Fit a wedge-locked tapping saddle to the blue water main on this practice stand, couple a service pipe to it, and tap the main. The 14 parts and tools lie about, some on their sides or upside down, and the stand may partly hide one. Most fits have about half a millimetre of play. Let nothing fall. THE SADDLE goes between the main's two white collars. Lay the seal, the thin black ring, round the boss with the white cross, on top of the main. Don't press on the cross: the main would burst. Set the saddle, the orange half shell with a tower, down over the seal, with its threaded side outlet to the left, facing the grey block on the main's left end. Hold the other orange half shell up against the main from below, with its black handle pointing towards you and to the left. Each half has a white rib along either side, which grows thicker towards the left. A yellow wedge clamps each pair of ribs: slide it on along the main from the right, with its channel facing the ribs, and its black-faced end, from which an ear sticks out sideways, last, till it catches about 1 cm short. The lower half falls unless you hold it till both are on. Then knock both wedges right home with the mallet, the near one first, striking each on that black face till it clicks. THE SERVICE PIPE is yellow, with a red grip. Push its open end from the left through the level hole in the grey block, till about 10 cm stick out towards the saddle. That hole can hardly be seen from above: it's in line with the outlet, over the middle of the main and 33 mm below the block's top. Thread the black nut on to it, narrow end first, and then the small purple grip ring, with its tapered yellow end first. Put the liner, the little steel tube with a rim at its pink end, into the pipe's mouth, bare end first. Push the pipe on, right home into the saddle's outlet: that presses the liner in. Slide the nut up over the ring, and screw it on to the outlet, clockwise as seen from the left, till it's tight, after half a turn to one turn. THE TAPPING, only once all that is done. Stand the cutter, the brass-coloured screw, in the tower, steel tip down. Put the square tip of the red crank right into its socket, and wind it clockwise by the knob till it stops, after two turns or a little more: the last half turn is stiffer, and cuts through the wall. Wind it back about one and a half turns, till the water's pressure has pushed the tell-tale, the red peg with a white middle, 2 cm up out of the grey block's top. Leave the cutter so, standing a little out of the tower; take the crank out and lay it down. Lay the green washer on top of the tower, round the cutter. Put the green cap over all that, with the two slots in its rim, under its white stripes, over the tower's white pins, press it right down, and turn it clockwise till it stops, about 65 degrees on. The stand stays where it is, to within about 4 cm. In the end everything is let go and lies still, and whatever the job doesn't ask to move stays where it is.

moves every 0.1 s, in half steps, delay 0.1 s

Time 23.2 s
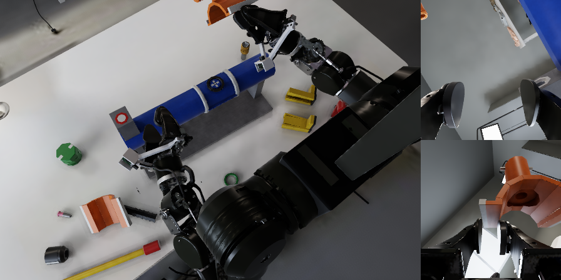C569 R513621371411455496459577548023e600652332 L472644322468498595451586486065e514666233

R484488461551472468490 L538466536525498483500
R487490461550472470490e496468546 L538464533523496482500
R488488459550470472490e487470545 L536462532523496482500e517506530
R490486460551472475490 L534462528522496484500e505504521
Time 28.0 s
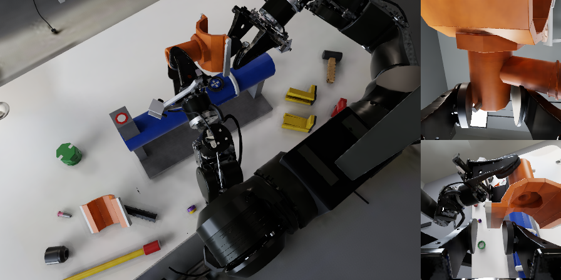C569 R509628340440558445452529583038e593625360 L482624345458475587476596515042e510670261

R545482550486514499500 L523500512487508535490
R557492554467522501500e578470478 L528500516482508549490
R555516543450528500500e583486465 L532500521480510557490
R549536531441530499500 L532500521478510561490
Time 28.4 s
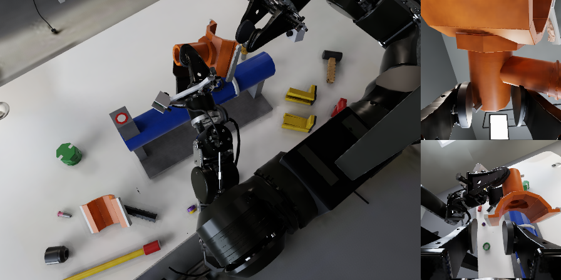C569 R518623349432545442459543581038e603622357 L488624348471475592450586508042e501669260

R541544522437530501500 L532500521478508563490
R537544520439532502500 L530496520481506563490
R539544521439532502500 L530496520481506563490
R540544520437532501500e545520449 L527494520481506563490e455480531
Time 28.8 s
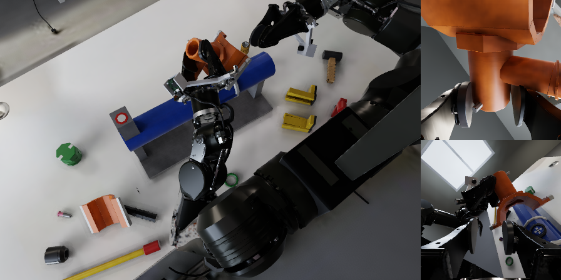C569 R524628353419516443470572562038e614624349 L495626352486482597419559500042e487666263

R539544518437532501500e539524447 L527492520481506563490e467482535
R537542515438532504500 L526490519483506557490
R539546514438532504500 L529494519485508554490
R541546515438532504500 L523498517485504554490e478480541
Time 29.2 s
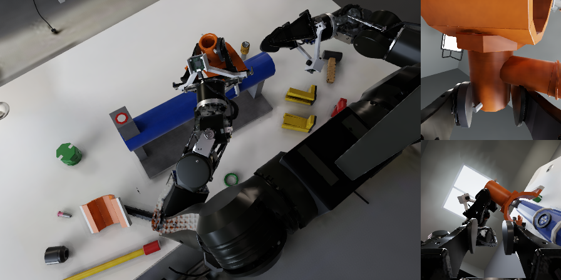C569 R530633358409490460475591533038e620627340 L502627356498494600402521500042e480662268

R541544518439532502500e529522444 L511532513486500539490e508502506
R543544516440532503500e526528437 L501558508490498520490
R541542515438534509500 L495564504492496507490
R542548511436532505500 L494554501495496504490e523518465
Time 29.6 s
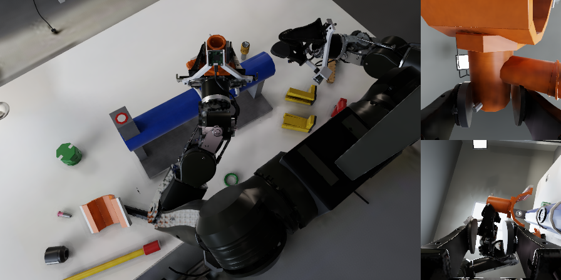C569 R538639363404475489474597500038e626629331 L504635357500502600400502500042e480662269

R543542516438532506500 L493522500503496502490e524516478
R544542515441532506500e519516437 L493506500
R541542515441532506500e515518432 L496498499
R542538514440534508500 L494494501
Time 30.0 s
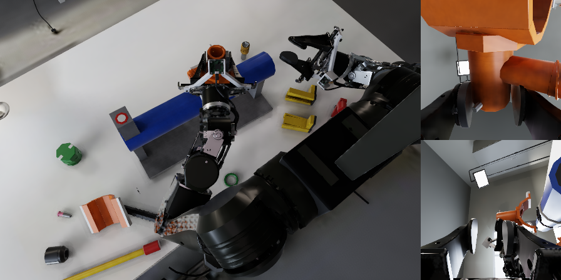C569 R546646369407471522465588469038e629630322 L504639357500502600400500500042e482664266

R540540512440532508500 L494494501
R540540512441530506500 L494494501
R542542514441530506500 L494496501
R542540514442530504500 L496496502
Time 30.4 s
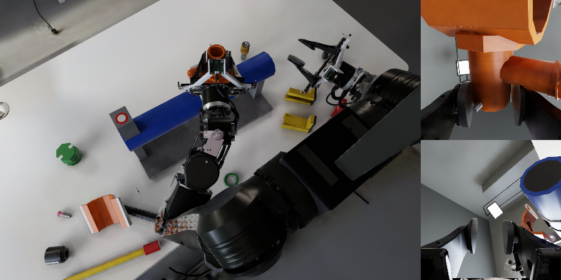C569 R554653373417481552450567445038e632629315 L504638357500501600400500500042e482664266

R544542515442532504500
R545540516442530504500e512484474 Le511506496
R547542517442530504500e511484478 Le511506496
R550540520445532507500
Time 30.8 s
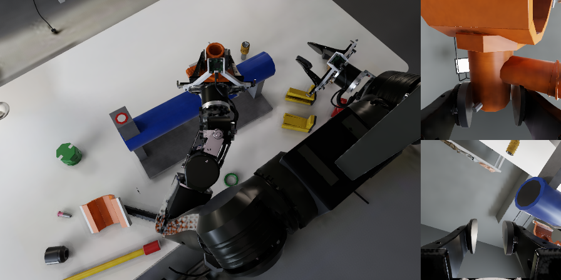C569 R563661378432504573434540436038e634626311 L503637357498499600400500498042e483664266

R547542514445530507500 L501506498
R544542515448530506500 L501504498499502502490
R537536510454524506500
R531530508462520504500
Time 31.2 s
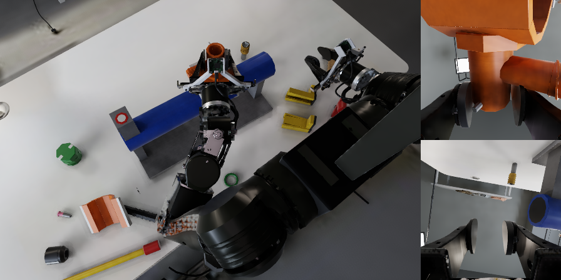C569 R572671381448530580419512443038e635624310 L503637357499500600400500499042e484664266

R524524505470514503500
R519522501476512502500
R510514500487506501500
R504506501
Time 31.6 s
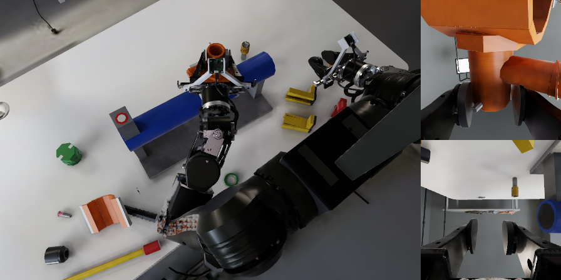C569 R575674381453541578415501448038e635623310 L503638357499500600400500499042e484664266

hold
hold
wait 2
L501518498
L502534494497498500490
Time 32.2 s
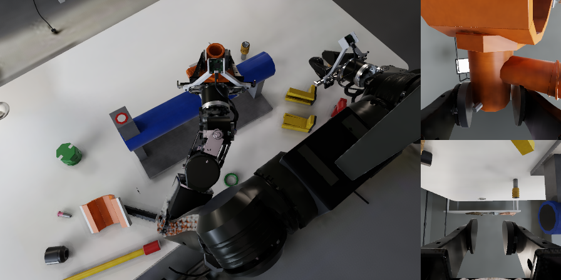C569 R576675382453542578414501448038e635623310 L503637357499498600400500499042e484665265

L502546494494498501490
L502542497
L501536498
L503536500
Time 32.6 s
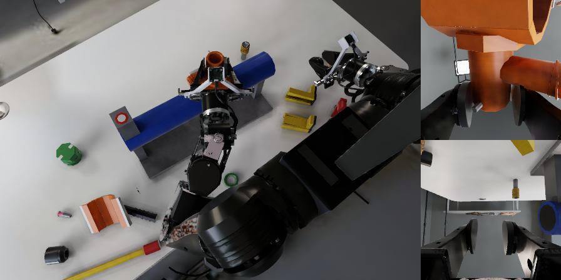C569 R576675382453542578414501448038e635623311 L503645357498500600400499498042e485665261

L506530499
L506526499
L506518499
L503518500
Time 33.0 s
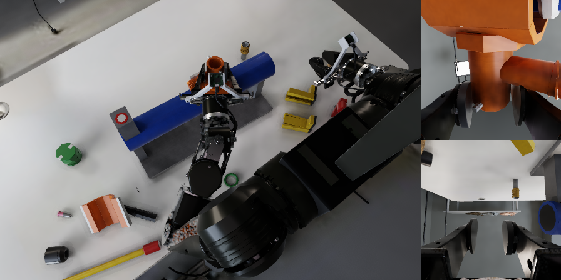C569 R576675382453542578414501448038e635623311 L503649357498500600400499498042e486666259

L501520498
L501522498500502500490
L501518498
L500518500
